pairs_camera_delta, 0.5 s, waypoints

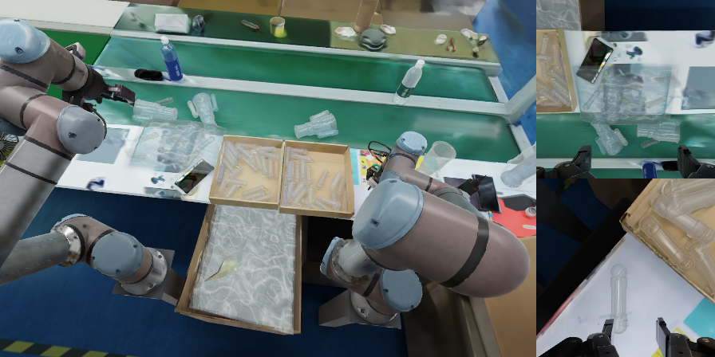R 406 52 1065, 0 50 87, -57 -72 41, 46. L -422 -217 791, 4 6 100, -99 -11 5, 87. Camera 1003, 2 -51 -86

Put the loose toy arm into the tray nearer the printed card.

R: position x=+4 y=+33 z=+11 rotation rx=-1.9 ry=-3.4 rz=-0.5 grip=+1 | L: position x=+0 y=+0 z=+0
